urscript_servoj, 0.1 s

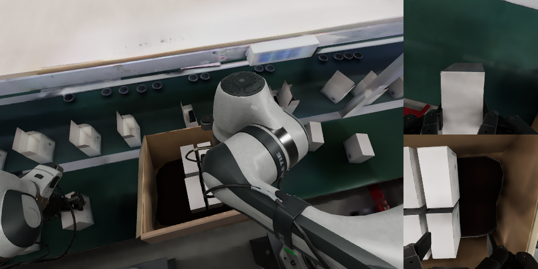R joints 9 -28 28 -147 18 115 28, 281 -63 264, -11 0 -99, -7 -100 1, 81. L joints 25 -33 0 -170 2 136 9, 276 440 171, -2 2 -100, 24 -97 -2, 49. Camera 127 42 852, 44 -9 -89, -21 -98 0
servoj([0.1547, -0.4864, 0.4909, -2.5584, 0.3177, 2.0033, 0.4953]) # right
rq_move(25) # right
servoj([0.4279, -0.5685, -0.0073, -2.9593, 0.0285, 2.3717, 0.1514]) # left
rq_move(116) # left

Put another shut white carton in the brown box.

servoj([0.1608, -0.5339, 0.4510, -2.5842, 0.3202, 1.9678, 0.4366]) # right
rq_move(27) # right
servoj([0.3999, -0.6220, -0.0001, -2.9669, -0.0025, 2.3406, 0.1602]) # left
rq_move(115) # left
